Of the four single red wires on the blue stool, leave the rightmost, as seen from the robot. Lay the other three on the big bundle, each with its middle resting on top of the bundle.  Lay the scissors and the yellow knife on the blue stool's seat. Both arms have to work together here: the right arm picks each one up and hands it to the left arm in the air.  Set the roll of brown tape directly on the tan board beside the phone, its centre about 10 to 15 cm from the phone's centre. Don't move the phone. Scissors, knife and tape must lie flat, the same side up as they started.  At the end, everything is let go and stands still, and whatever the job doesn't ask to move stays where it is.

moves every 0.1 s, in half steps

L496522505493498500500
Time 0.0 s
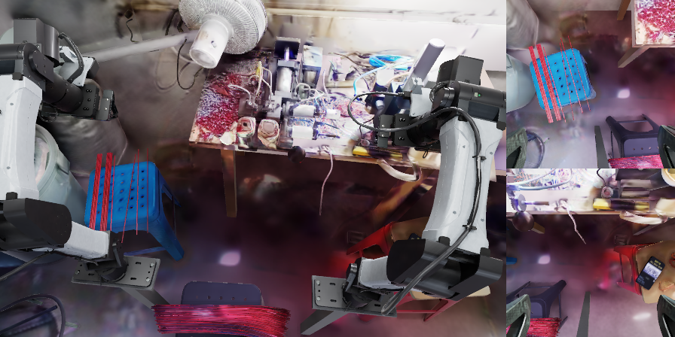C556 R587634362503589546600501492098 L412632377504589546600500492098

L493542510487498498500
L486584519472494497486
L483616527462492495486
L475640534456490496482
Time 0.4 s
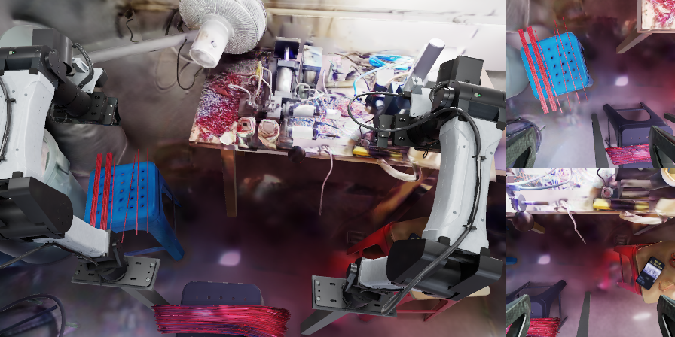C556 R587634362503589546600501492098 L411646380505595532600497493083

L470650535456488496489
L469652537461488496483
L469652537465486497488
L469652539470486498483
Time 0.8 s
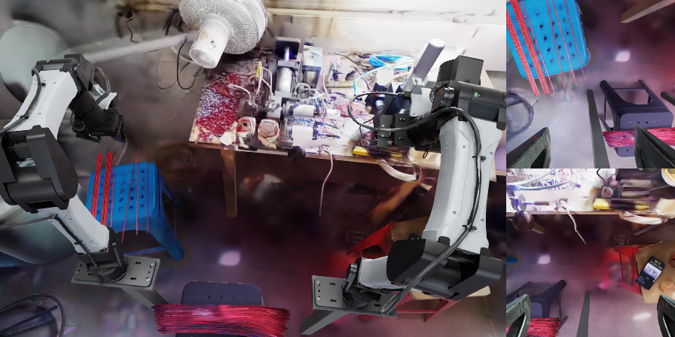C556 R587634362503589546600501492098 L407671385507599509600494499061

L469652539471486499488
L469654539476488500483
L469654539479488502488
L470654538483488503483
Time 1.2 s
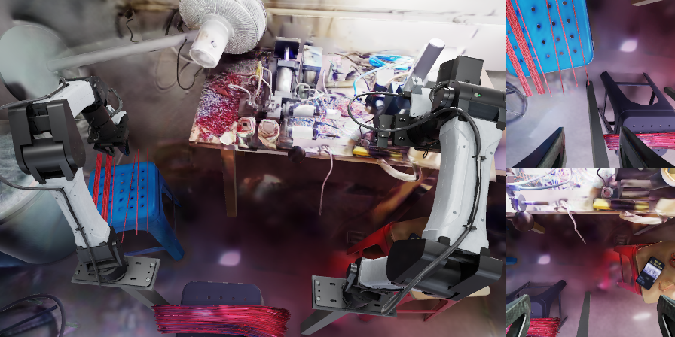C556 R587634362503589546600501492098 L403697393507600496600493505039

L469654539488488503488
L468656538492488504485
L466654540496488505490
L466652547501488506495
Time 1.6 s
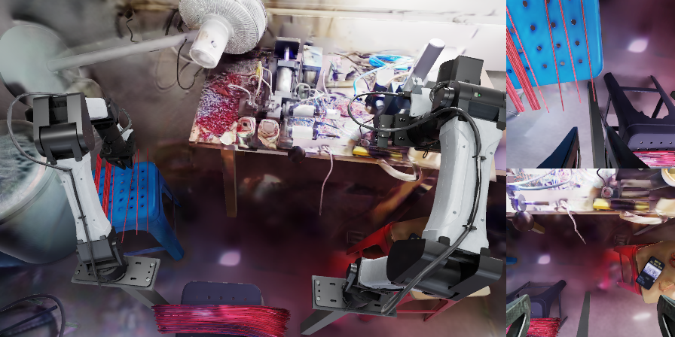C556 R587634362503589546600501492098 L399723397507599489599494509021

L466650554504488508500
L464646558509488509500
L464644553511488508500
L468628544511488508500
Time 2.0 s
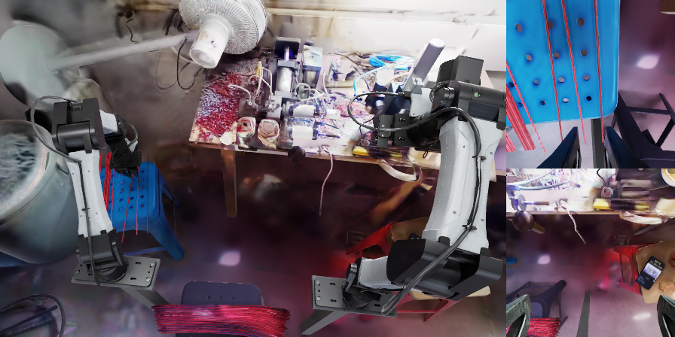C556 R587634362503589546600501492098 L395748405504600493599497513021

L469612539511488508500
L475584531510490507500
L480564525508492506500
L486538512505494504500
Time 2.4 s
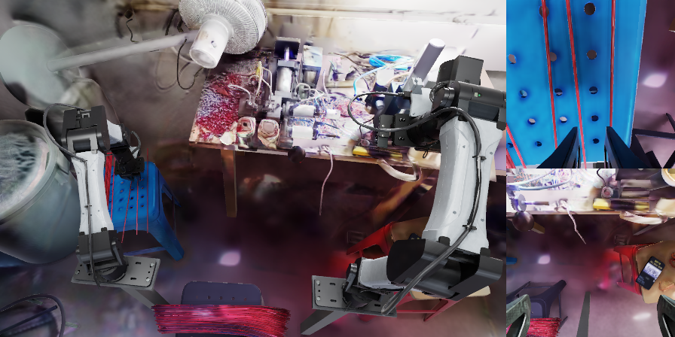C556 R587634362503589546600501492098 L392761410501600499599499516021

L489522502
L492512494
L493510490494496501500
L495510487493496500500
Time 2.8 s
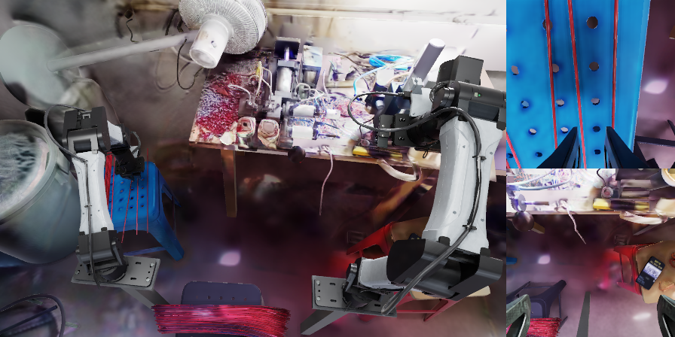C556 R587634362503589546600501492098 L392762412500600502599499516021

L496510485493496500500
L498510482493496500500
L500508480493498500500
L501504486
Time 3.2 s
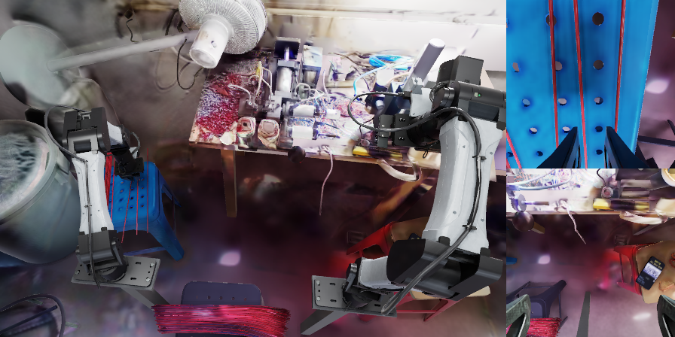C556 R587634362503589546600501492098 L391763411500600500598500518021

L501502491
L502502494
L501502496
hold
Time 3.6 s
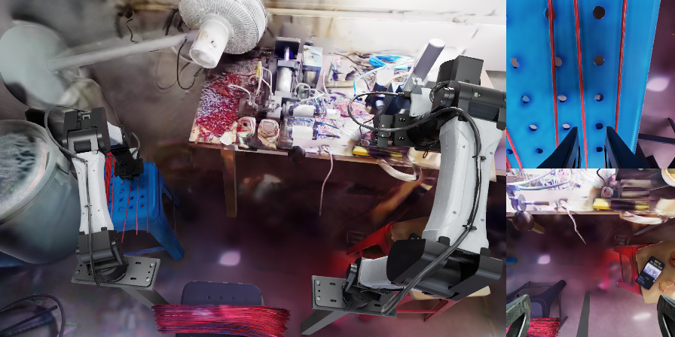C556 R587634362503589546600501492098 L391763410500600499598500518021

hold
L496520499500498500500
L490538497
L486560499500496500500
L483566507
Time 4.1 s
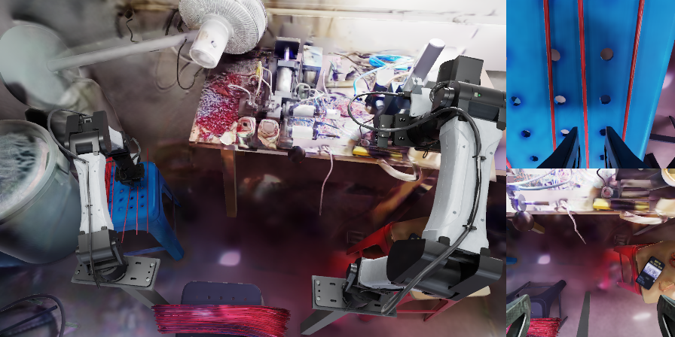C556 R587634362503589546600501492098 L390770407501600495598500519021

L487552518507498500500
L491538523509500501500
L494524525509500501500
L495520528509500501500
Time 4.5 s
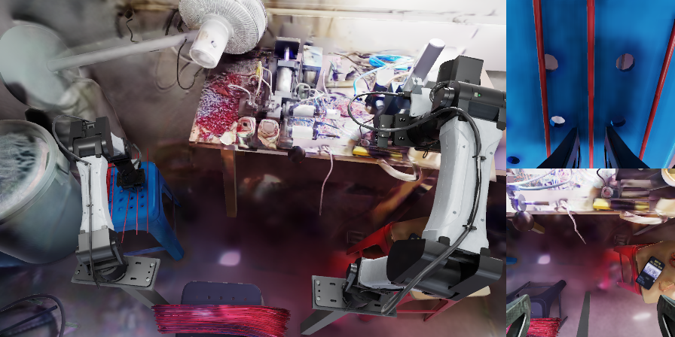C556 R587634362503589546600501492098 L389777406501600495598500520021

L496516522509502501500
L498516520509502501500
L498516520509500501500
L498516520509500501500
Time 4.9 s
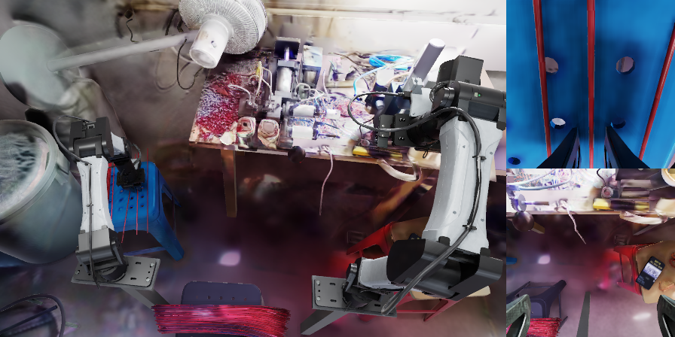C556 R587634362503589546600501492098 L389777407502600494598500520021

L498516520509500501500
L498516520510502503500
L498516520510502503479
L498516520510502503479
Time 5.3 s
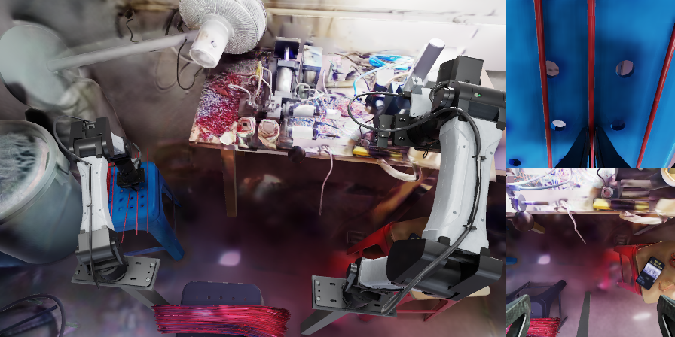C556 R587634362503589546600501492098 L389777407502600494598500520004

L497516515509502501494
L498516513509502501500
L498516513509502501500
L498516513509502501500
L498500513509500501499
L498482513509500501499
L498452513509502501499
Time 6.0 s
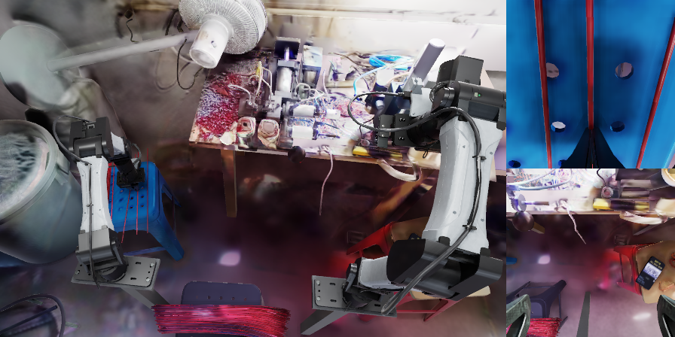C556 R587634362503589546600501492098 L389777407501600496598499520002

L498422513506502502499
L497398518
L492376531509502501499
L492380536510502503499
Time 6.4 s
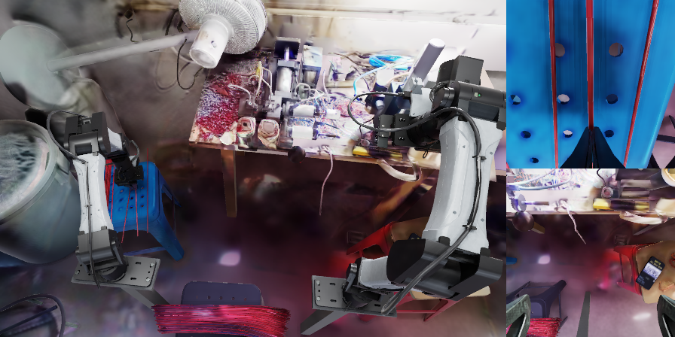C556 R587634362503589546600501492098 L389768407501600496598500520002

L495396528509502501499
L498430516
L501452506
L501462506
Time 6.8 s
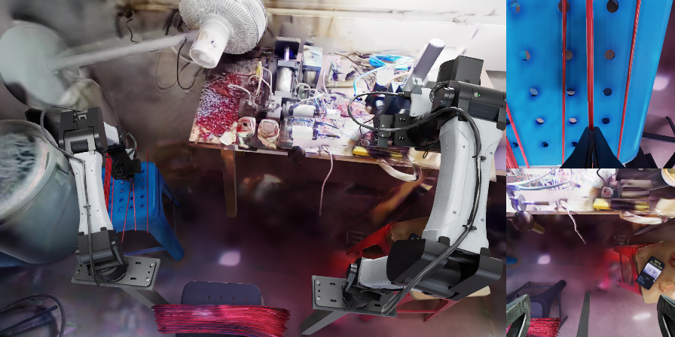C556 R587634362503589546600501492098 L389762408501600497598500520002

L500462507
L498460513
L498460513
L497462518
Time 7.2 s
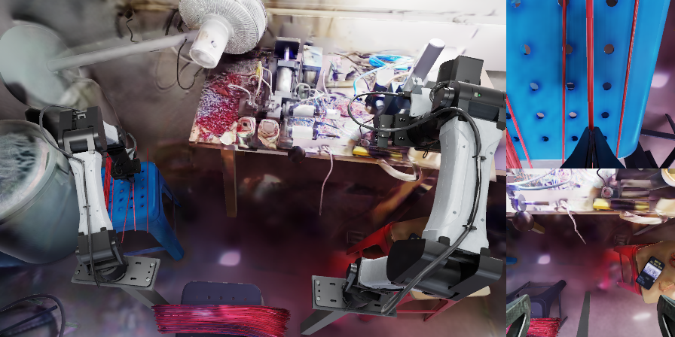C556 R587634362503589546600501492098 L389760408501600497598500520002

L498472516
L500488507
hold
L504506495
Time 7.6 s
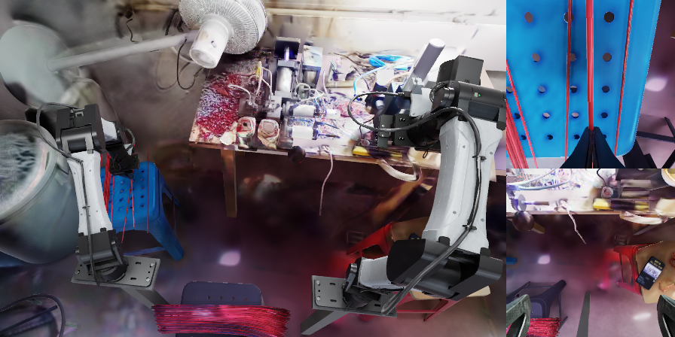C556 R587634362503589546600501492098 L389757410500600499598500520002

L502504497
L502504497
L502504497
L501504498
L501504498
L501504498
L501504498
L501504498
L518502486497502500499
L533500472
L561496446494506501499
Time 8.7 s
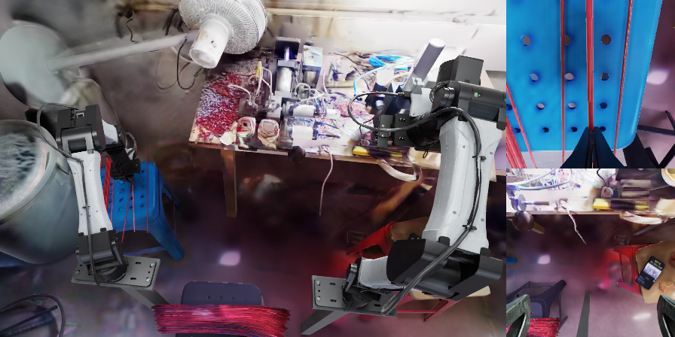C556 R587634362503589546600501492098 L391759403502600494598499519002

L584482442498510503499
L599474441501510506499
L603474439504510505499
L603482429501506506499
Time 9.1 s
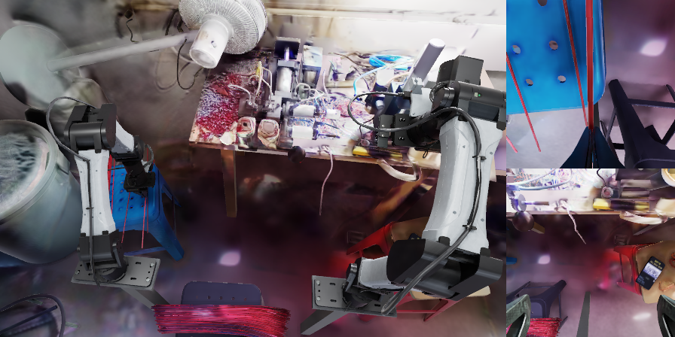C556 R587634362503589546600501492098 L409757387501599487600500509002

L602490420500502507499
L600494416500502507499
L599496414501502506499
L595496413503510507499
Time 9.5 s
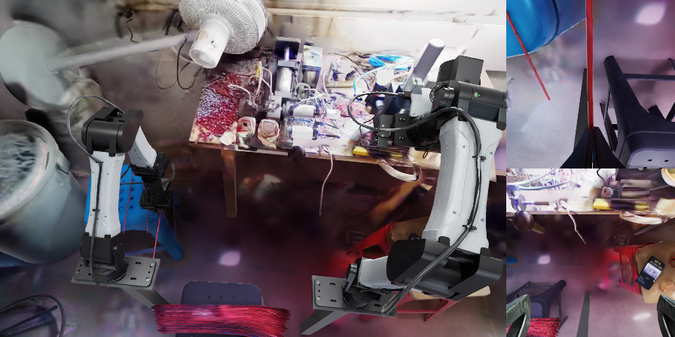C556 R587634362503589546600501492098 L426756368497598481600503500002

L596496411504516505499
L597496407505528504499
L596496404506538502499
L597498400507548500499
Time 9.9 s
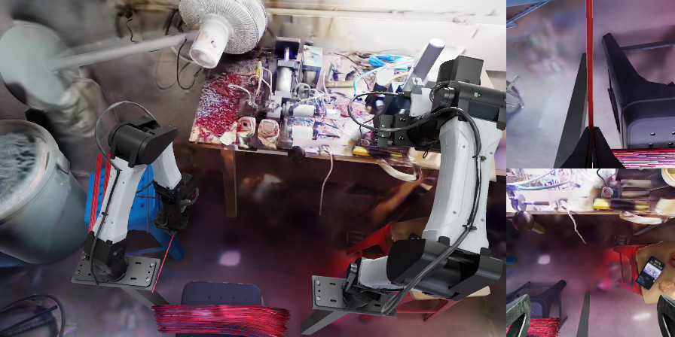C556 R587634362503589546600501492098 L440756349489597480597507476002

L596498397508556496499
L596500394507562493499
L597500392508566489499
L599502389508568486499
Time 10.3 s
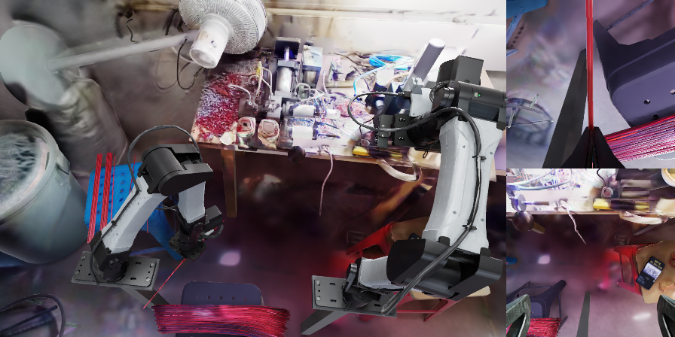C556 R587634362503589546600501492098 L454756329483598489578507438002

L600502385507570483499
L600502382507568480499
L596502380505566479499
L597504382504562478499
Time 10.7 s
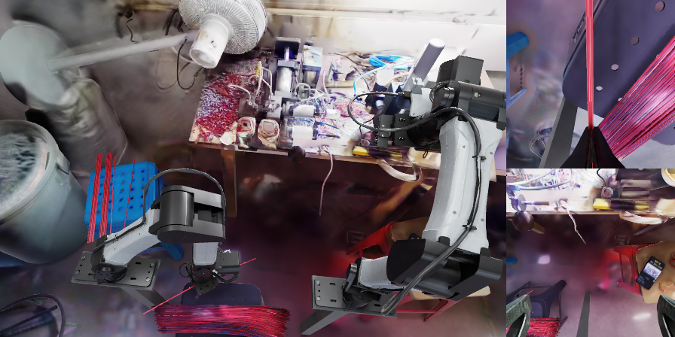C556 R587634362503589546600501492098 L468756308488599498543503410002

L592504386501560478499
L570506405500552483499
L549510422500548490499
L526514447501540496499
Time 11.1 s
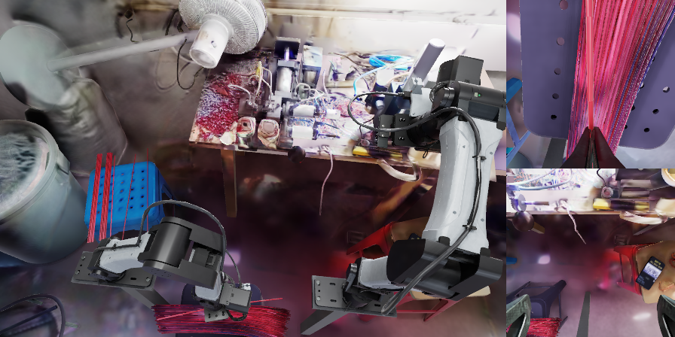C556 R587634362503589546600501492098 L481756292499600499514499401002

L514516461501534498499
L500514483502520501499
L496512492502512504499
L496510499502506504499
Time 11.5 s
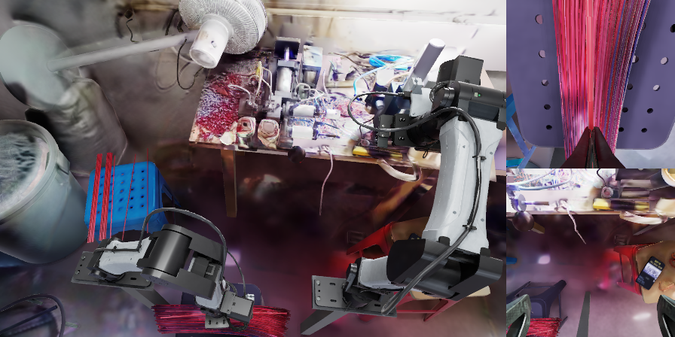C556 R587634362503589546600501492098 L482757288500600499504499400002

L494510501
L494512501
L494512501
L494510501
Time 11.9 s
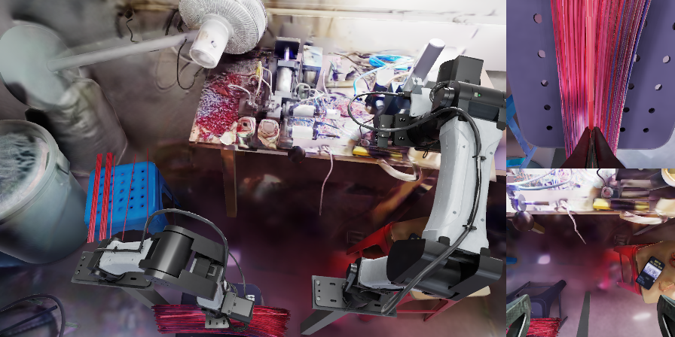C556 R587634362503589546600501492098 L482758288499600499503499400002

L496504499
hold
hold
hold
